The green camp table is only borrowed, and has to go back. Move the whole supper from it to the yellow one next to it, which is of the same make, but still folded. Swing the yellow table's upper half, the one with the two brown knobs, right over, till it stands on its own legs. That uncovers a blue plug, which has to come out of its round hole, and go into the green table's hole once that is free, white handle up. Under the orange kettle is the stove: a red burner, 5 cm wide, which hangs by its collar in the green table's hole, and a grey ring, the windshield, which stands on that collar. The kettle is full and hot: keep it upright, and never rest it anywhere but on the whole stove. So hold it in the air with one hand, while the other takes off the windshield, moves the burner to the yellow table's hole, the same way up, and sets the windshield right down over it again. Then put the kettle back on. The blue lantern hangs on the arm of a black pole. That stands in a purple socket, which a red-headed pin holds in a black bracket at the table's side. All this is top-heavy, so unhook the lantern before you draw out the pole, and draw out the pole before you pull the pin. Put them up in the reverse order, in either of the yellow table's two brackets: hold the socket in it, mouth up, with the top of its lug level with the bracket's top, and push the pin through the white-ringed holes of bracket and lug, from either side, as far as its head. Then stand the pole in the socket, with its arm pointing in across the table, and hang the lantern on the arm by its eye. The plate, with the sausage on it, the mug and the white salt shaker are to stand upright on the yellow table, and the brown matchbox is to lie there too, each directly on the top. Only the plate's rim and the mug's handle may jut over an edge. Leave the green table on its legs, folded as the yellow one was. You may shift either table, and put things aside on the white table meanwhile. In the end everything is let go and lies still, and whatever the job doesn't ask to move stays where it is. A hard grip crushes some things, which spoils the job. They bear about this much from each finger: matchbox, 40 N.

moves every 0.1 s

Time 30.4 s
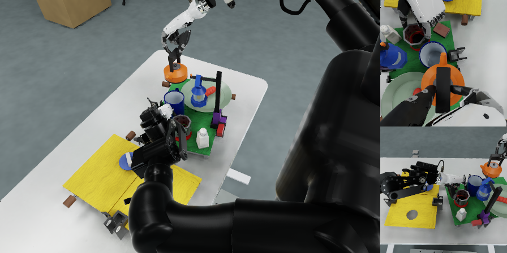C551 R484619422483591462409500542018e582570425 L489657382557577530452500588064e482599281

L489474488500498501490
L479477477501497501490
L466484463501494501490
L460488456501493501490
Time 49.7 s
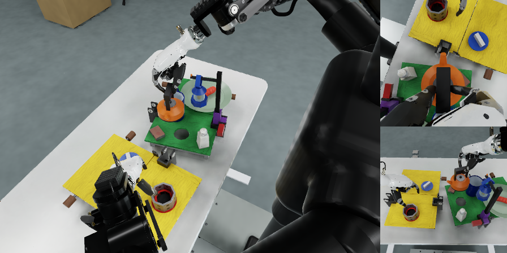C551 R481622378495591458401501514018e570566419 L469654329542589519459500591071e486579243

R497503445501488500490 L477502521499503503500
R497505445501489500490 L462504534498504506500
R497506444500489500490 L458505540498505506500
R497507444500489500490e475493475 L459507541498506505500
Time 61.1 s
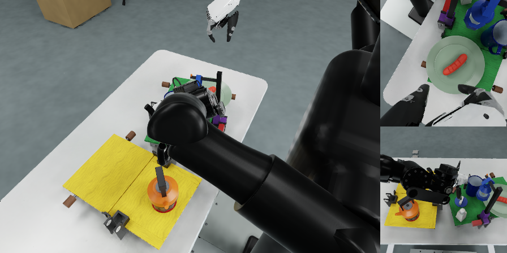C551 R522612432501597475400500495038e611560424 L489654383524594522435499576054e492566303

L499492500500500501480e507488504
L499496501500501502480
L501500500500500500494
hold
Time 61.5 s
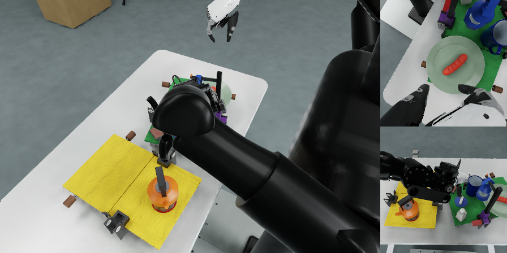C551 R522612432501597475400500495038e611560424 L488652383524595522435499576035e493563304

hold
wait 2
L500489504500501500500
L501478509
L500473527501505499500
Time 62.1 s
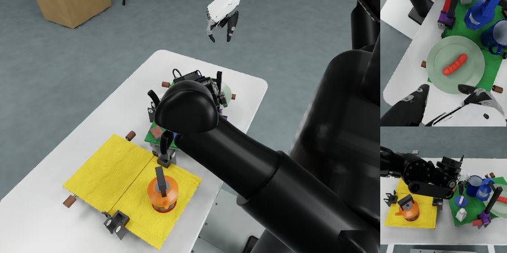C551 R522612432501597475400500495038e611560424 L489647386525595521436500577035e494562305

L501476540501509498500
L500490534501504499500
L500504523501499500500
L501507510
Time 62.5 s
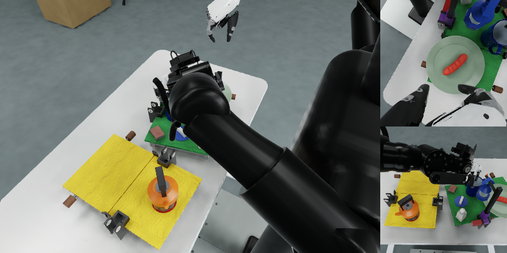C551 R522612432501597475400500495038e611560424 L489644398527594521440500580035e498565310

L501503503
hold
hold
hold
L501510500
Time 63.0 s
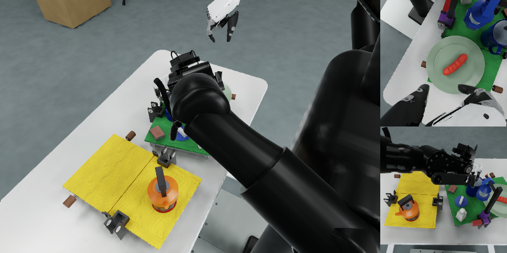C551 R522612432501597475400500495038e611560424 L489645398527594521440499580035e498566311

L501520500
L500523499
L500521500
L500512500500500500466
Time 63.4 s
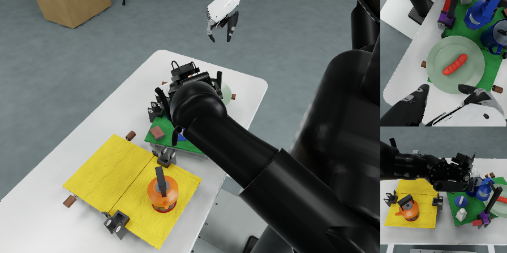C551 R522612432501597475400500495038e611560424 L489652398527594521440500580021e498570313

L501505499499500500466
hold
hold
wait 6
L499490499
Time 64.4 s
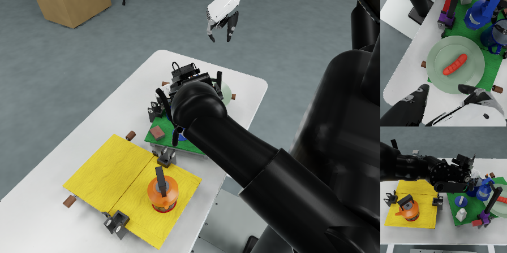C551 R522612432501597475400500495038e611560424 L489653398527594520440501580005e497570312

L499479499
L493472485502501501499
L488473469502503501499
L482478456501504500499
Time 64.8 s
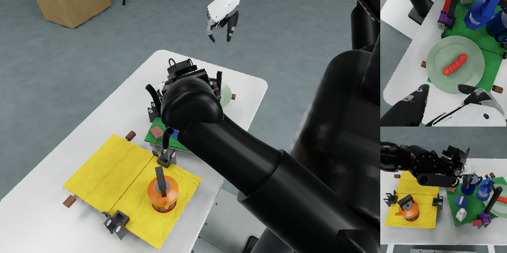C551 R522612432501597475400500495038e611560424 L487645388527594518443501582005e494562303

L479481452502505500499
L477485449502506500499
L476486449501506500499
L475489449501505499499
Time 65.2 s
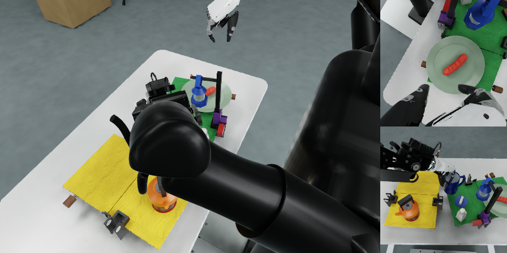C551 R522612432501597475400500495038e611560424 L478640367529595515452501587005e489555284

L474491450502505499499e492498447
L474494449502505500499e495502448
L474498449501505500499
L475500449501505499499
